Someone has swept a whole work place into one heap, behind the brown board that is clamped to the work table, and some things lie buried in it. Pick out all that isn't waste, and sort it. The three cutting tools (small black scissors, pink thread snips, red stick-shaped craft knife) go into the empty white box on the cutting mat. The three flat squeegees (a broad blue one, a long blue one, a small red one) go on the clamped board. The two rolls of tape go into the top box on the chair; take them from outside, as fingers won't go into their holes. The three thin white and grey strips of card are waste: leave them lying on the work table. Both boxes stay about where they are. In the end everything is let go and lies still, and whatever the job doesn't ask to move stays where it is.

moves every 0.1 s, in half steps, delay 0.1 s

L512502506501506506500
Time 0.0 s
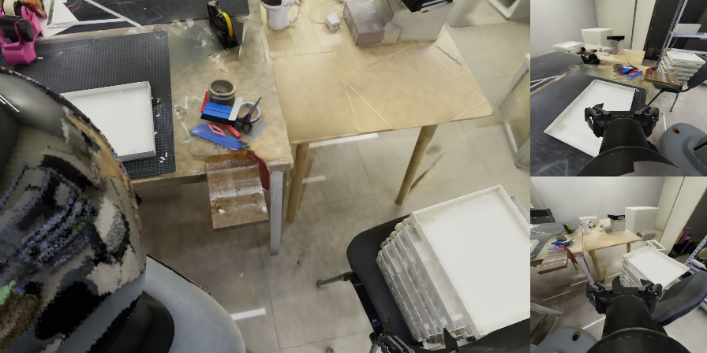C559 R569707290519556581597503475102e491670164 L374710405570559540550498414102e335662286

L523504511499512512500
L540504518501518520500e475452545
L546508522501522524500e472440556
L554508520499526525500
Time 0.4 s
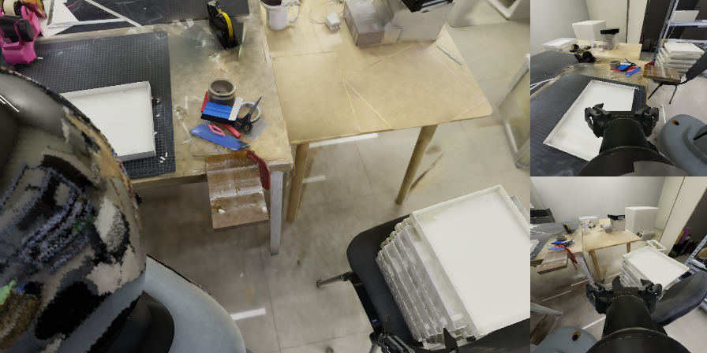C559 R569707290519556581597503475102e491670164 L381711408566568532540504408102e332655294

L551510522498524528500
L552510524500524527500
L552510524500526527500
L552508524500524527500e502434586
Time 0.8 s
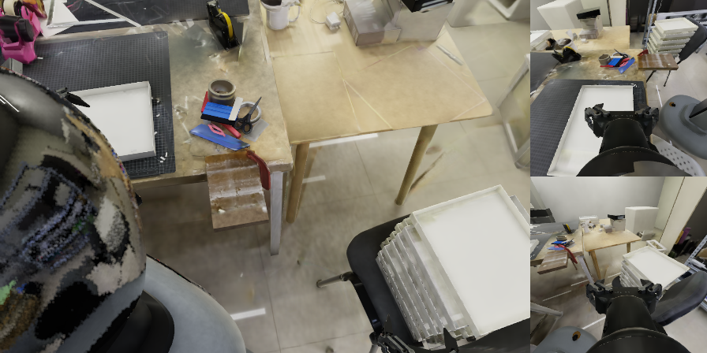C559 R569707290519556581597503475102e491670164 L390713412558579521524509403102e330646308

L552506526500524527500e509432587
L549512518498526528500
L547510524500524527500
L549508527501524526500
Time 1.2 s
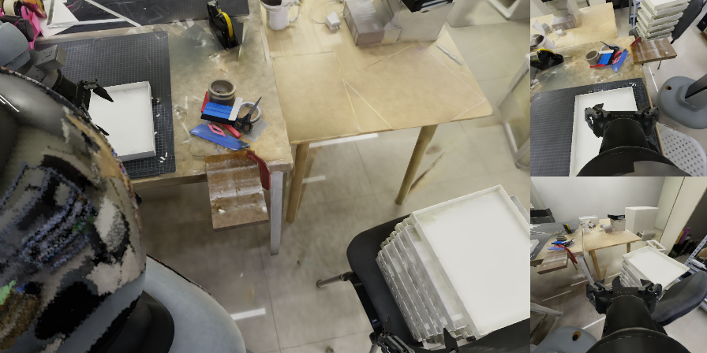C559 R569707290519556581597503475102e491670164 L401715417544589511504511401102e333633326

L548508526500524527500
L545510525498524528500
L545512525500524527500
L544512526500524527500
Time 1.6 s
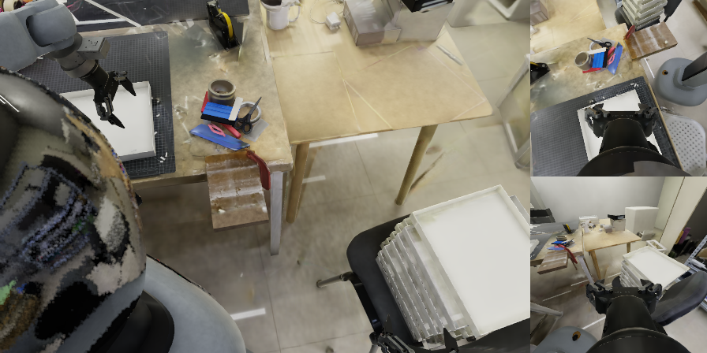C559 R569707290519556581597503475102e491670164 L413716423525597504481509402102e345616347

L539510521499522525500
L526506516501512515500
L519508511499510512500
L520508513500512513500
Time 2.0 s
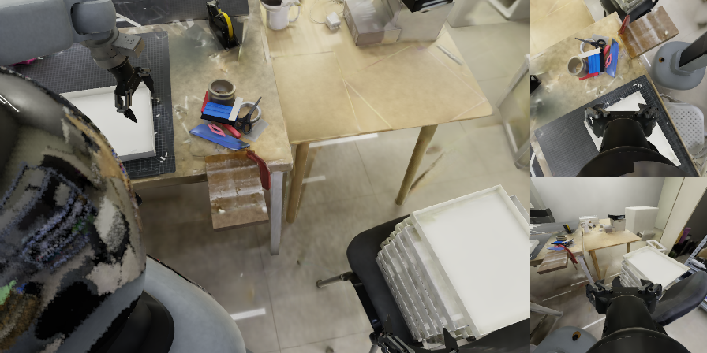C559 R569707290519556581597503475102e491670164 L419718426513599502469506405102e358608359

L523504511500512513500
L515504508499508512500
L508504507499506507500
L507502505498504505500
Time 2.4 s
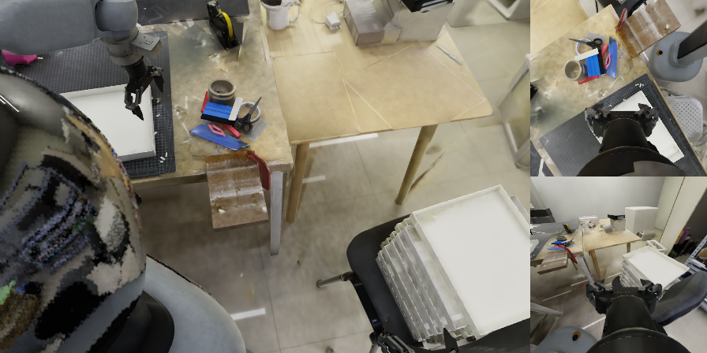C559 R569707290519556581597503475102e491670164 L424718428505600501462503408102e366605365

L506502504499504507500
L513502505501506506500
L511502504499506507500
L509502505498506505500
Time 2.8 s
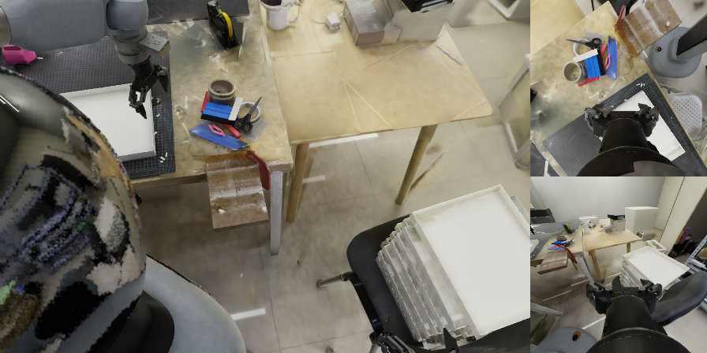C559 R569707290519556581597503475102e491670164 L425718429502600501459501409102e370604367

L504500505
hold
hold
hold
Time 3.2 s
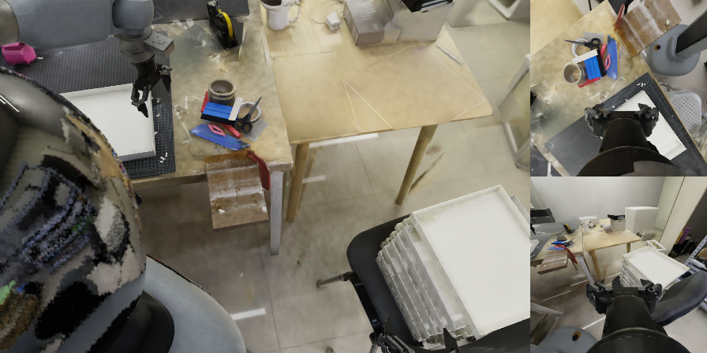C559 R569707290519556581597503475102e491670164 L426719429500600500457500410102e374603369

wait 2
L502500508501502502500e509498505
L507502528503508505500e531498514
L513502554504518509500e559496525
L522500574506528513500e585500534
L534496588505534515500e609506536
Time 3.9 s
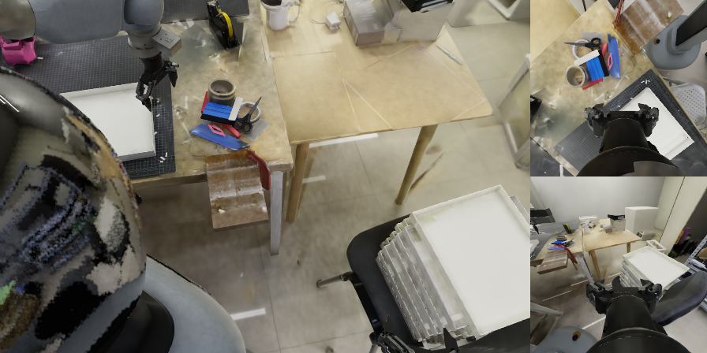C559 R569707290519556581597503475102e491670164 L430719438495600503445500417102e386604373

L553496590506538517500e628516534
L570494590506542517500e637526527
L586496576503544516500e639536517
L592496562505542515500e631542505
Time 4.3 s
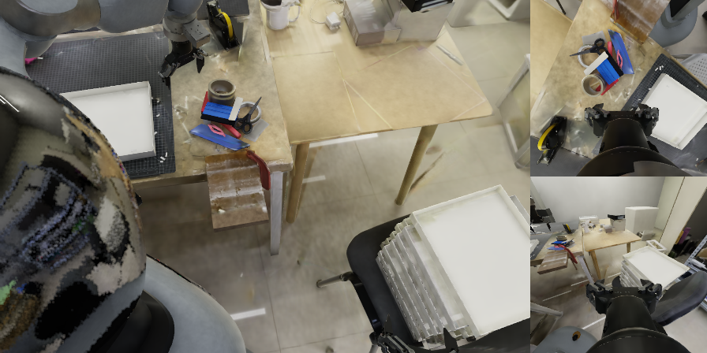C559 R569707290519556581597503475102e491670164 L444719452486599508423494436102e408607378

L592494544504538513500e617542494
L585496528503532510500e599540490
L567496519503524507500e574532487
L535496512503514505500e542520491
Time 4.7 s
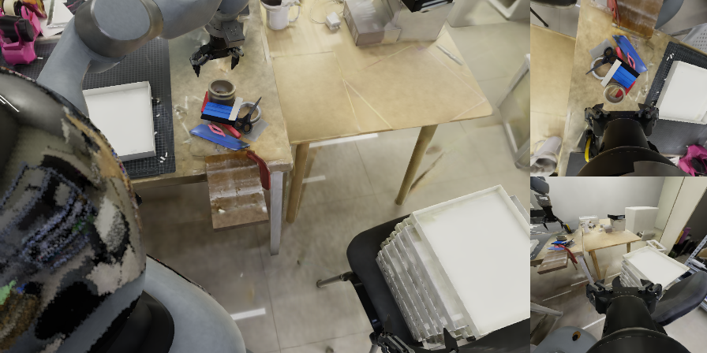C559 R569707290519556581597503475102e491670164 L463719459481597514409488460102e431615377

L512498506e516510497
L497498504
hold
hold
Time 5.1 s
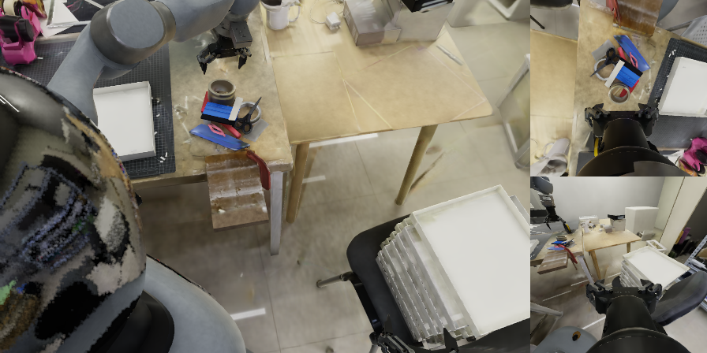C559 R569707290519556581597503475102e491670164 L466718459480597515408486463102e435617376

hold
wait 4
L502516495504500503500
L506534488505502506500
L509552482505504506500
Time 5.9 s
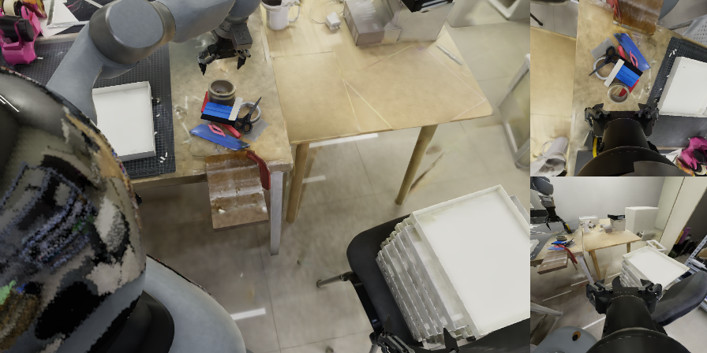C559 R569707290519556581597503475102e491670164 L466720459478596517408486462102e435617376

L507562483505504506500
L500562491503502505500
L496556500
L492542511
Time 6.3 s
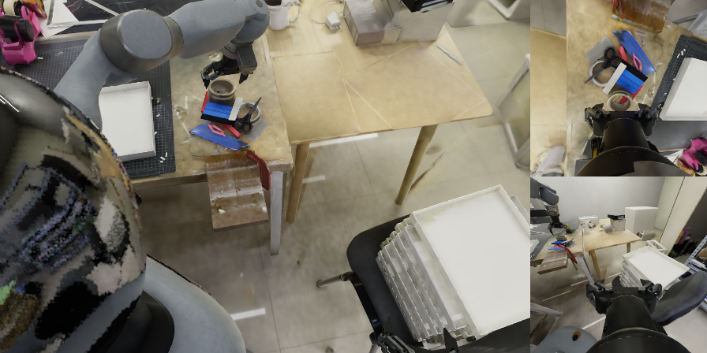C559 R569707290519556581597503475102e491670164 L466731457474595520409483463102e437621376

L490534512
L495526509
L498520505
L502510504502502499460
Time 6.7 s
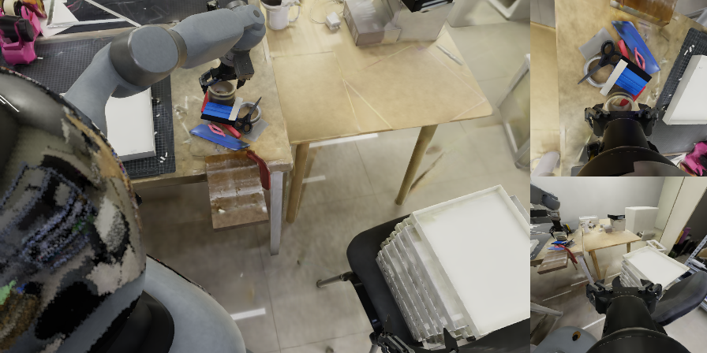C559 R569707290519556581597503475102e491670164 L464737458474594520409483463102e439627375

L504504503502502499460
L503502501500500500460
L501500502500500500460
L503500501500500500460
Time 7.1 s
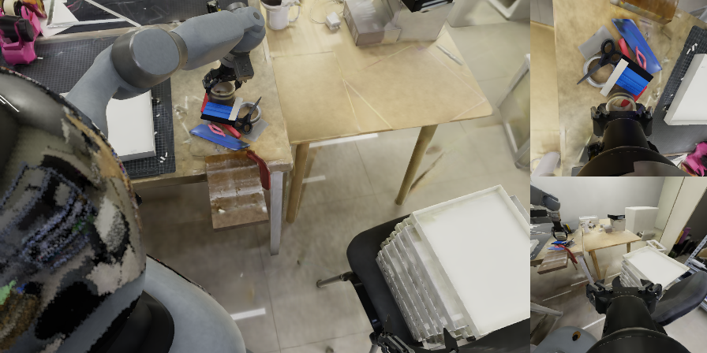C559 R569707290519556581597503475102e491670164 L464738459474594521409483463082e439628375

L502500499500500500460
L504486503
L504472509
L504446513
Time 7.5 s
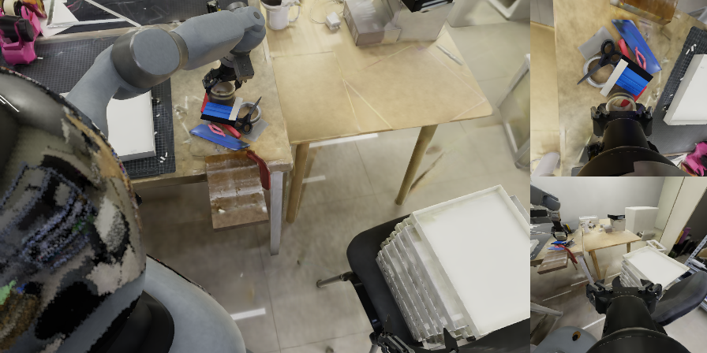C559 R569707290519556581597503475102e491670164 L464737459474594520409482463082e439627375

L506428517
L504430513
L502444508
L501470502
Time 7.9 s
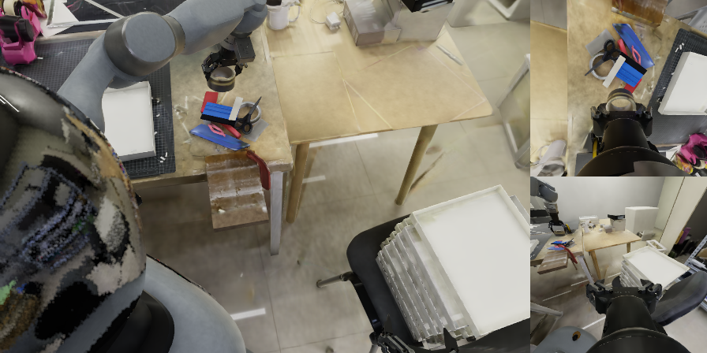C559 R569707290519556581597503475102e491670164 L465724461474594521409483463082e438621375

L501490502
L499498498
hold
hold
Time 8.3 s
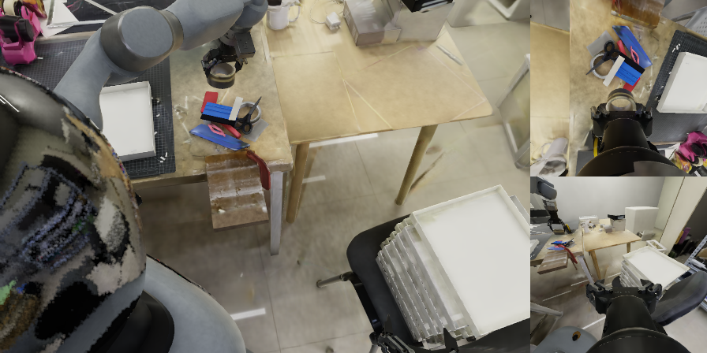C559 R569707290519556581597503475102e491670164 L465723461474594521408483464082e438620375

L499496503
L499496503
hold
hold
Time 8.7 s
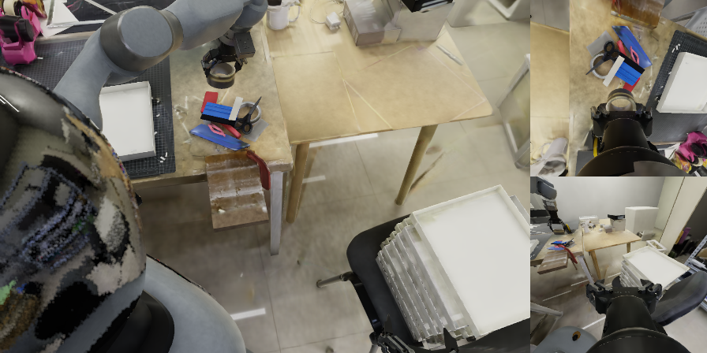C559 R569707290519556581597503475102e491670164 L465723461474594521409483463082e438619375

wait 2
R491496513502494495500 L509496482494496496490
R483494524504488489500 L518492464487490491490
R474490537507484483500 L529486450481486489490
R468490544508482480500e528484484 L533482444479484488490
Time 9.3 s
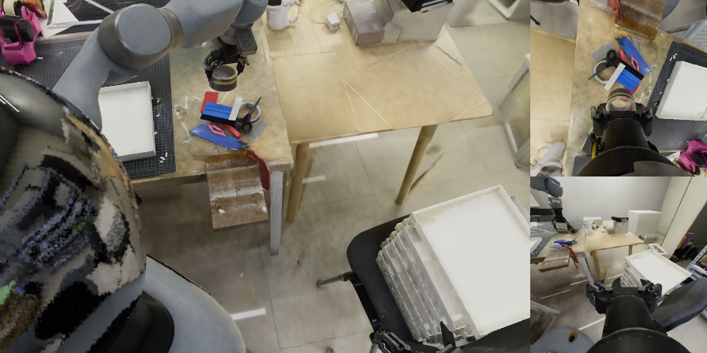C559 R567706293518553583598497481102e493670164 L467721456477597512410484460082e438619375

R472492534506486488500e530482483 L528488457484488490490
R470494530505484487500 L527492456484488490490
R470490539506480481500 L532490442480484490490
R473492535506484486500 L526492452482486491490
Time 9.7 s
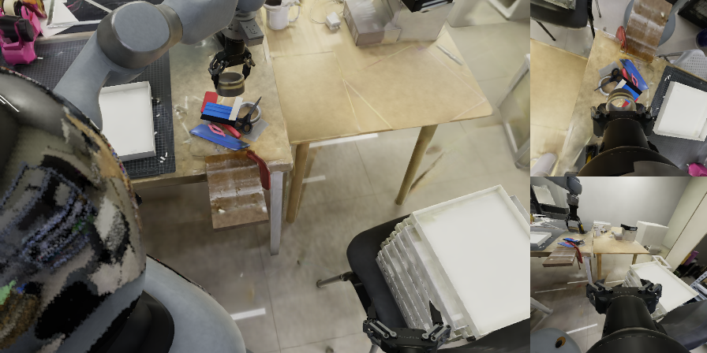C559 R561704300514547587599486492102e497668162 L474718445484599497413485452082e438619375

R475492536506484486500 L526492454484486490490
R469492542507482483500 L532490442479484488490e502486499
R475492535506486486500 L526490452482488491490e509480496
R475492535506484486500 L515488462487490495490
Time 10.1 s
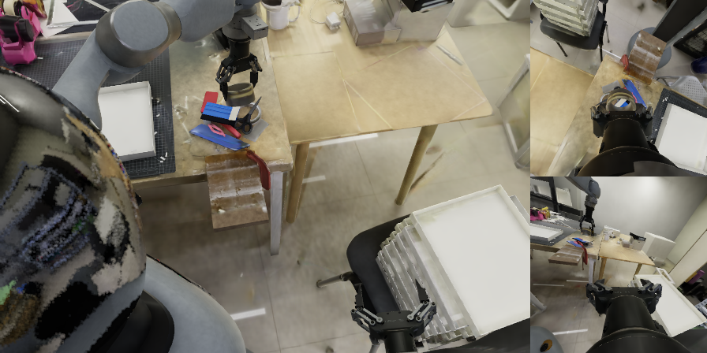C559 R555702309508541591596474503102e503670163 L481715433495598480418485444082e438617375

R472490543507480483500 L525486446480484492490
R475492536506484486500 L519490453481488494490
R475492535506486486500 L513492454482490495490
R471492541507482483500 L521490443479486493490
